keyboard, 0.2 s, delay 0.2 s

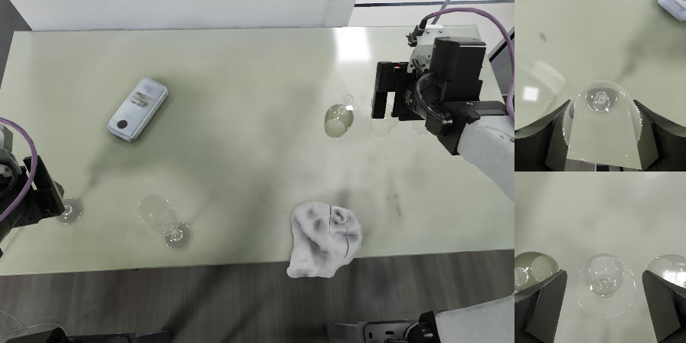R 287 611 400, -3 67 75, 100 -1 5, 81. L -371 607 201, -15 67 73, 98 0 21, 61. Camera 718, 2 93 37, 100 -2 0

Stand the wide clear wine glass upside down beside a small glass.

R> a6 r31 s18 j3 L> d14 r39 w4 l4 x41
